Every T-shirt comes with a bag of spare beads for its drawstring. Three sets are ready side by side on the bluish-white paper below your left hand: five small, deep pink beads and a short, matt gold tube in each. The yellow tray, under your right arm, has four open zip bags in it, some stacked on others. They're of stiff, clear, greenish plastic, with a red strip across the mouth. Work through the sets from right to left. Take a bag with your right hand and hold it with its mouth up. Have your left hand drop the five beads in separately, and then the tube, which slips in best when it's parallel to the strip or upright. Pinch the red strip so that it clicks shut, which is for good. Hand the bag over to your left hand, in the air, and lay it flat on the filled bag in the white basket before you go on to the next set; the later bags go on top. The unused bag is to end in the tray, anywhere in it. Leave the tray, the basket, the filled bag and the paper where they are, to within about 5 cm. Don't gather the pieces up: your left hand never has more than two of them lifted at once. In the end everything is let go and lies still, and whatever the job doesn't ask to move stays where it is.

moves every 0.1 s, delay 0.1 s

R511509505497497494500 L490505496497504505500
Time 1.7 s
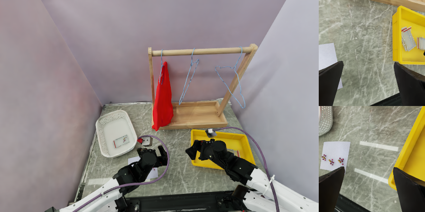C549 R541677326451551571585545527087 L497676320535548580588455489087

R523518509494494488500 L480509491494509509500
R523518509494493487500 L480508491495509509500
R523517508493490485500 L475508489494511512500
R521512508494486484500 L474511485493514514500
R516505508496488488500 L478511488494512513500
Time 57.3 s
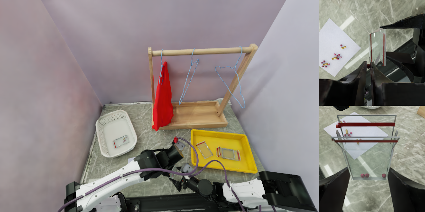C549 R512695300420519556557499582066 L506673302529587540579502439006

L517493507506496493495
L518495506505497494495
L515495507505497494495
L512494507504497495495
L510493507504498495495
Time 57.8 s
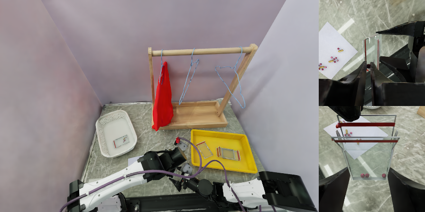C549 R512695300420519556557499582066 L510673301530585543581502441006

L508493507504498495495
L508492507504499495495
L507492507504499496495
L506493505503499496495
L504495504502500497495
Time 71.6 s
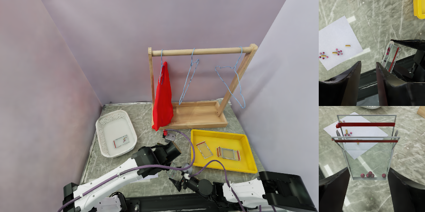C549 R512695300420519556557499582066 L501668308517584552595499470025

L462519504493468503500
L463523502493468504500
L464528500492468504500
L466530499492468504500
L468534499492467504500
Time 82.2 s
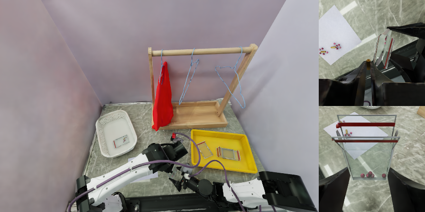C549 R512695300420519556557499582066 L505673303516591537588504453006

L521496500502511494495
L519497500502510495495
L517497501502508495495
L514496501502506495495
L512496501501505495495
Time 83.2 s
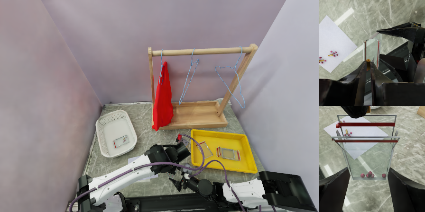C549 R512695300420519556557499582066 L510673303523590537583502444006

L504497500
L501498500
hold
hold
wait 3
L499499500500500500540
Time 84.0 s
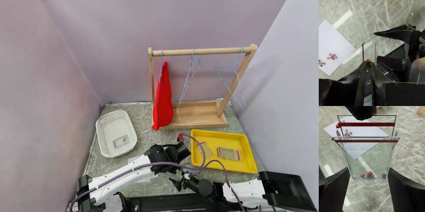C549 R512695300420519556557499582066 L512672303526589537582500443006

L499499499500500500540
L499499499500500500540
L499499499500500500513
L499499500500500500509
hold
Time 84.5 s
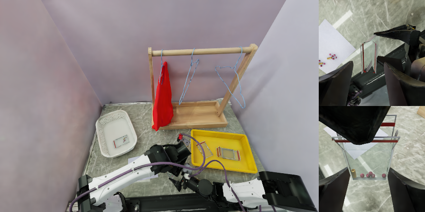C549 R512695300420519556557499582066 L512672303526589537582500443054

hold
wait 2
L497501501492500497500
L495503503484500494500
L493506505478501492500
L491507505474502491500
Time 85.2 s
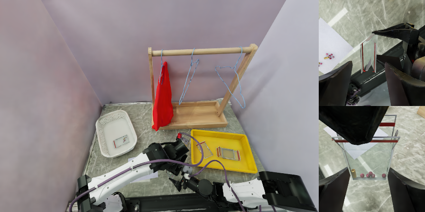C549 R512695300420519556557499582066 L511672304529591531582493443055

L496510498479504493500
L501513493484505495500
L504517490488505498500
L504519493491504499500
L504518498493502499500
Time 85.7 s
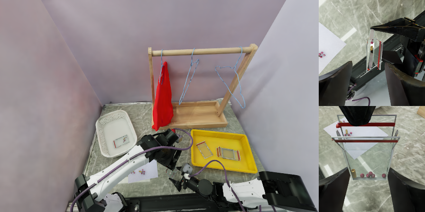C549 R512695300420519556557499582066 L509674304537592514580476445055

L505517502494501499500
L505514504495500499500
L505511504496500499500
L504509504
L503508504
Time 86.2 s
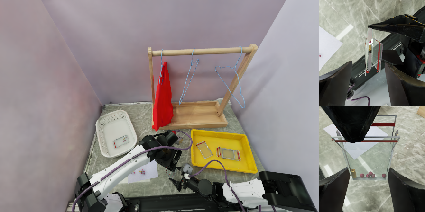C549 R512695300420519556557499582066 L509677303538592509579473444055

L502508504
L502508504
L502507504
L502505502
hold
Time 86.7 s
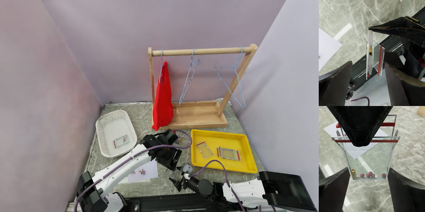C549 R512695300420519556557499582066 L510679304538592508579472445055

hold
hold
hold
hold
L499499500501500501460
L499499500501500500460
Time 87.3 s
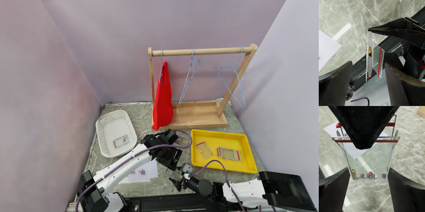C549 R512695300420519556557499582066 L510679304538592507579472445050

L499500500501500501460
L498500500501500501483
L498500500501500501490
hold
hold
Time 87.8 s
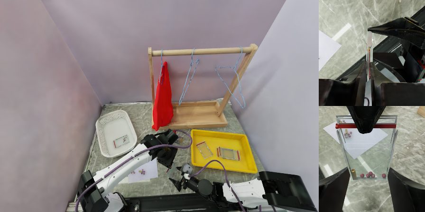C549 R512695300420520556557499582066 L510679304538592507579471445005

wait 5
L499499499500500500540
L499498500500500500540
L492485503502501499540
L486472506504502497540
L483464509505502496540
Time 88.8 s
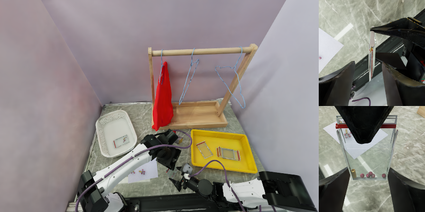C549 R512695300420520556557499582066 L509679304537593508579474444053

L477464514511504491526
L472471515516507489500
L469481513518510487500
L473487514519513485500
R500496503501496501490 L486489515520515483500
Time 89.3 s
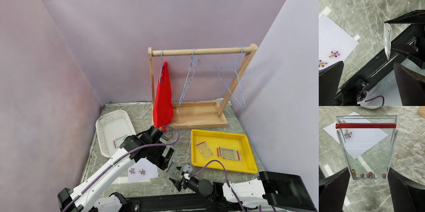C549 R512695300420519556557499582066 L496670308544587521575478438086

R501492506502492503490 L496491515520516482500
R502487508503488504490 L506491513521517480500
R502486506504484505490 L511489512521517478500
R501486501504481505490 L516487512521517477500
R499488498504480504490 L520485512520517476500
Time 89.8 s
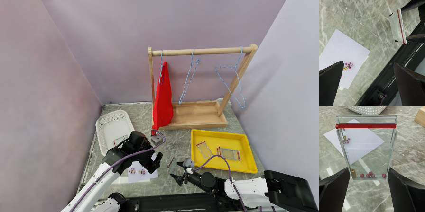C549 R514691306416514552553501585066 L489671310560574532563482424086

R499488496504479504490 L524485511520518475500
R498487495504478505490 L525485509519518474500
R499486496504478505490 L526484507519518473500
R498486495504478505490 L527481506519518472500
R497486494503478505490 L527479505519519472500
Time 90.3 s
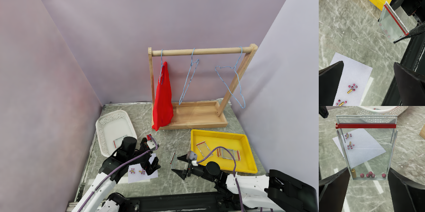C549 R515686310408507538538502593066 L493673312579552533547485413086

R496485495503478506490 L526478505518519471500
R495482497503478507490 L525477504518519471500
R495479499504478508490 L524476502517519471500
R495478497503479508490 L523476500515519472500
R495480496502481507490 L520475500513517475500
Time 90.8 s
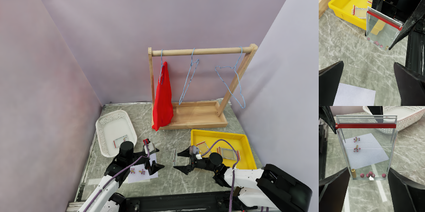C549 R516682313402500520520501598066 L500674313594524525529489405086

R496483495501483506490 L516473499512515477500
R496488494500487504490 L511473498511512483500
R498491496500488503490 L509475497510511484500
R499491497499489503490 L508478497509511485500
R499491502499489503490 L508485497507511485500
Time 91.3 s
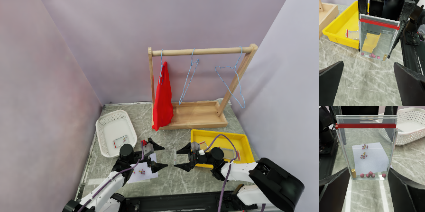C549 R515677313400493505505500600066 L505671314599502515515494401086

R499492502498490502490 L507487496506510486500
R499495500498492501490 L504483495507508489500
R499497497498495500490 L502481494507506492500
R499500497498497500490 L500483494506505495500
R499502499497498499490 L500490495503504497500
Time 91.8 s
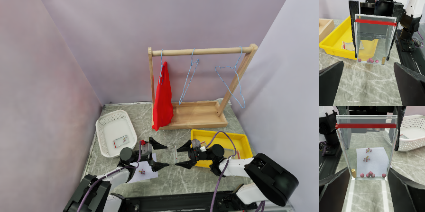C549 R516675313401490497497499600066 L507669314599490507507496400086

R499502500497498499490 L500494497501503499500
R499503500497498499490 L500497498
R499503501497499499490
R499503501
R499501501
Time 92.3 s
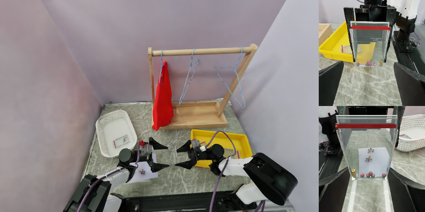C549 R515675313401490495495500600066 L507668312599488504504498400086

L500499502
L500499503
R500502501 L500498503
R500502500 L500498503
R500502500 L500499502
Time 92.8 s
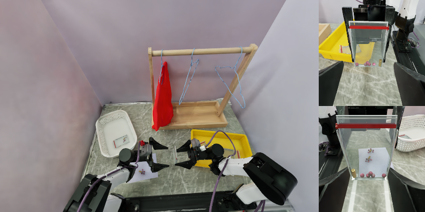C549 R515675313401490495495501600066 L507667312599488503503498400086

hold
hold
hold
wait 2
L508499501500500502500
L514497502500501503500
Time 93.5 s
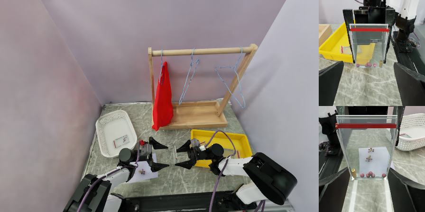C549 R515675313401491495495501600066 L507667313599488503503498400086

L517495502500501503500
L517496499
L515500499
L510501499
L510499500
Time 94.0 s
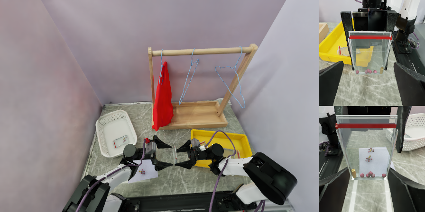C549 R515675313401491495495501600066 L512667313600491502501497400086

L510499500
L509499499
L510499499
L510500499
L510500499
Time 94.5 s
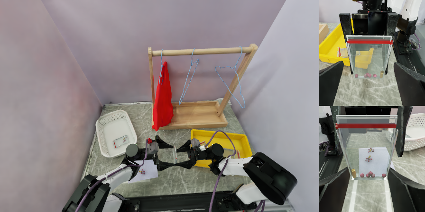C549 R515675313401491495495501600066 L515666313600491503502497400086

L509500499
L507500499
L505499499
L504499499
L504499499
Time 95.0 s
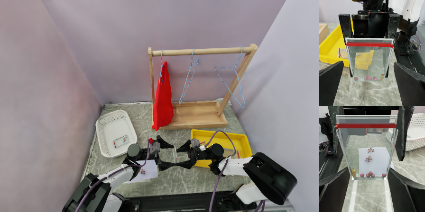C549 R515675313401491495495501600066 L516667313600492503503497400086

L504499499
L503499499
L502500499
hold
hold
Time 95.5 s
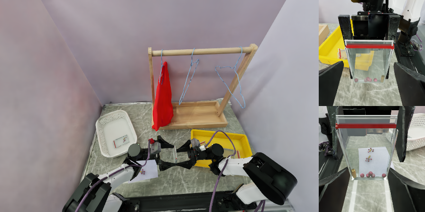C549 R515675313401491495495501600066 L517667313600491503503498400086

L500500500500500500468
L500500500500500500468
L500500500500501500477
L500500500500500500489
L500500500500500500489
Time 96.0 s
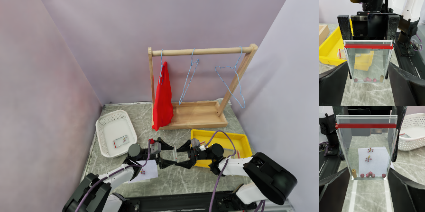C549 R515675313401491496495501600066 L517667313600491503503498400066

L500500499500500500489
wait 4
R500500500500500500520
R500500500500500500520
R500500500500500500518
hold
hold
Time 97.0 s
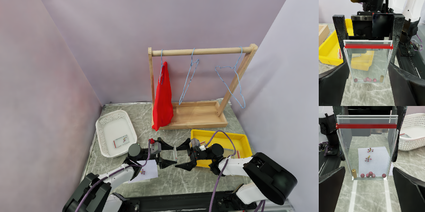C549 R515675313401491496495501600085 L517667313600491503503498400066

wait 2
R508502501500503496500 L485500499500500503490
R516503501500507493500 L470500499500499505490
R523504501500511489500 L457500497500499508490
R518506502499509490500 L464504496500500507490
R518516506496510488500 L465513492496501511490
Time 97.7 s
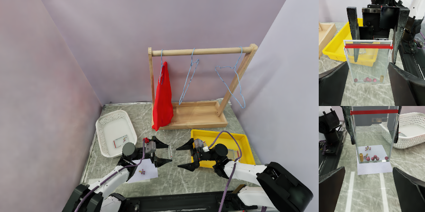C549 R519672313400493501501497600085 L509663315599494508508502400066

R519526510492512485500 L464520491493501515490
R523527511492514484500 L457519493493499518490
R525522511494514484500 L453511492495499518490
R525522511493514483500 L453513489493501519490
R524523513492514483500 L453520485490501519490
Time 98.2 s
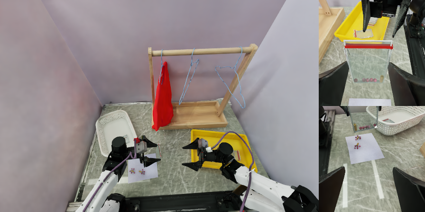C549 R527674316401506515515498599085 L495664316598510515514506401066

R524519514492514483500 L448520483488500520490
R525514515494514484500 L444517482489500520490
R523511514494513485500 L447512481490500519490
R525511513494514485500 L446512485490499520490
R526511513493514485500 L448512488490499521490
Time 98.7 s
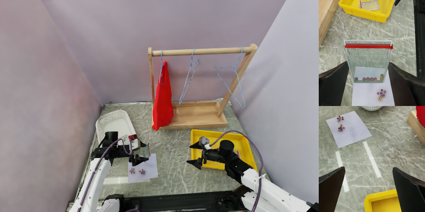C549 R536681321409525532533501594085 L478669318592533520520504402066

R524508512494513487500 L461511488491501516490
R525507513494513487500 L470513495491501515490
R525506513493513486500 L473513505491499515490
R523504512494512488500 L475510512492497513490
R523503512494512488500 L475512522493495513490
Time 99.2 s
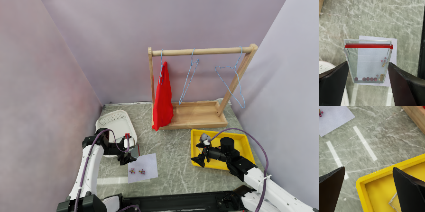C549 R545685325421542544549502587085 L463673320580557518521503402066

R524506511493512488500 L475514526493494514490
R524507511492512488500 L477514529493493513490
R525505512492513489500 L477515534493492514490
R525505512492513489500 L478515536493492514490
R524504512492513490500 L480514536493492514490
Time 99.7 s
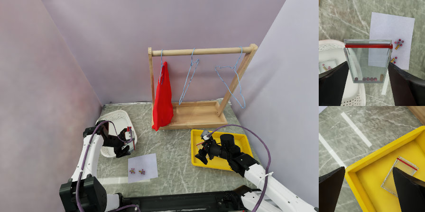C549 R553688329435557551562501578085 L453679331566573518525501403066

R524504512491513490500 L480515536493492514490
R523505512491513490500 L479516536493492515490
R522504511491513491500 L479515535493492514490
R521507510490514491500 L478518535493492515490
R520508509489515492500 L478520533493491516490
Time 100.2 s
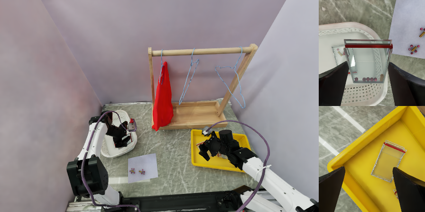C549 R561691333452570553574499568085 L444685345549586516531500405066

R518508509489514493500 L480520529493492515490
R517510509489515494500 L480525526492491515490
R516510508489515494500 L480527523492491515490
R514510508490515494500 L481528520493491514490
R510505506493511496500 L487520512495493510490
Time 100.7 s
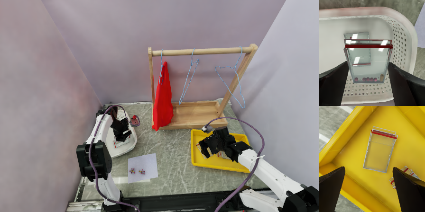C549 R568697336468581549583499555085 L437694356529595511537500407066

R508503506494510498500 L490517508496494508490
R506502505495508499500 L493514506497494507490
R505502506495508499500 L494516506497495506490
R504502505495507499500 L495518506496495505490
R503500505496507499500 L496516505496495504490
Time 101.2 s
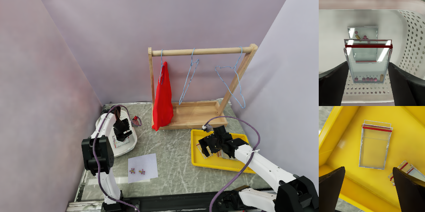C549 R571701337476586545588500547085 L432701359517598507540500408066

R502499505497506499500 L497513504497495503490
R502499505497506499500 L498510504498496503490
R502499504497505499500 L498509503498496502490
R502499504497505499500 L498510503498496502490
R501499504498504500500 L499510502497496501490
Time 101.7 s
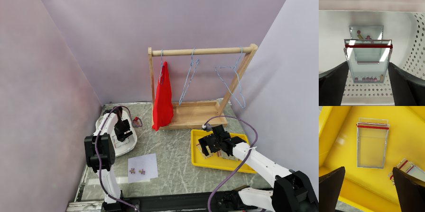C549 R572703337480588543591499542085 L430705360511599505542500409066

R500497504498503500500 L500508502498497501490
R499496504 L502505501498497500490
R499495504 L502503500499497499490
R499495504 L502502500499497498490
R499495503 L502503500499497498490
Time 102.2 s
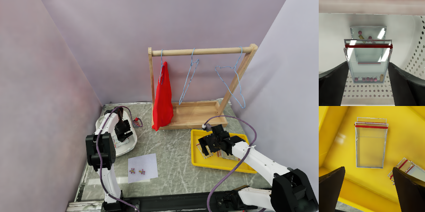C549 R572703337482589542591499541085 L430706361509600504543500410066

R499496503 L503502499499497498490
R500498501 L504502500499498498490
L503502500
L503502499
L502501499
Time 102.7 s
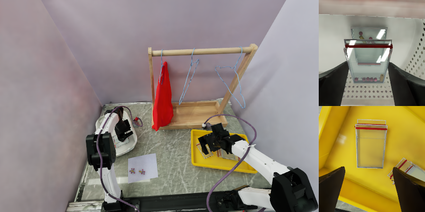C549 R572702338482589542592500540085 L430707361509600504545500411066

L502500498
L502500499
hold
hold
hold
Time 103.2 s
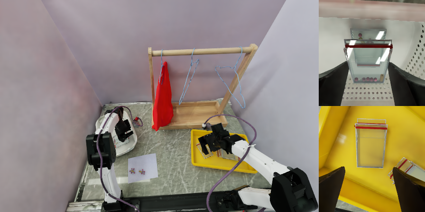C549 R572702338482589542592500539085 L431707361510599504545499411066

hold
L499503500
L499506500
L499509499
L499512498
L499515497
L499516496
L498516496
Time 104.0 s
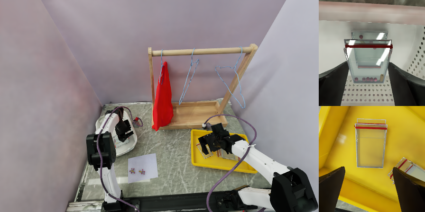C549 R572702338482589542592500539085 L431708362510599505545500411066

L498516496
L498516496
L497516496
L497517496
L497516496498501500490
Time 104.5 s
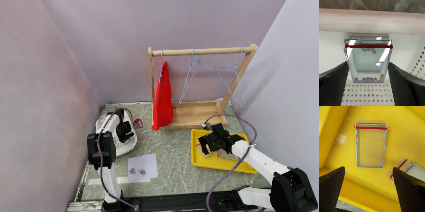C549 R572702338482589542592500539085 L431712362510599505545500411066

L496517496
L496516496
L496515496
L496514496
L496511496
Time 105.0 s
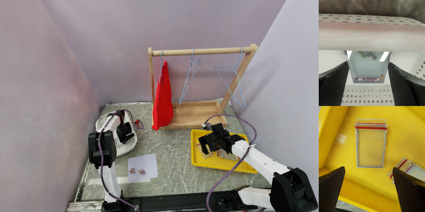C549 R572702338482589542592500539085 L431716362510599504545499411066

L496509495
L496507495
L496507494
L496507494
L496507494
L500500500500500500490
L500500500
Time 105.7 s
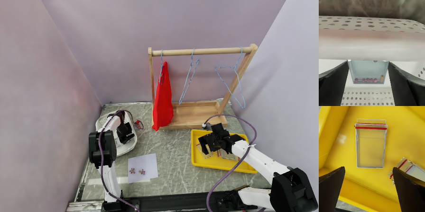C549 R572702338482589542592500539085 L431717362510599505545500411066

hold
hold
L500500500500500500515
L500500500500500500515
L500500500500500500513
hold
